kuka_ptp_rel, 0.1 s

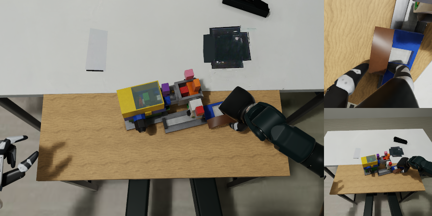R joints -52 -43 53 -6 -42 14 52, 448 -154 40, -7 -3 -100, 91 41 -7, 27, tips 8 72 188, 24 120 186, 7 87 132, -14 98 127, -34 112 121. L joints 17 71 -12 -20 -2 -20 48, 324 350 229, 56 -83 0, 70 47 54, 36, tips 10 98 185, 0 140 196, 15 94 146, 37 102 140, 57 114 131. Camera 180 39 1017, 29 0 -96, 1 -100 0

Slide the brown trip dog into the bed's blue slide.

R: PTP_REL {A1 -0.12, A2 0.15, A3 0.02, A4 0.39, A5 0.02, A6 -0.16, A7 -0.09}
R: GRIP(0.0)
L: GRIP(42.1)
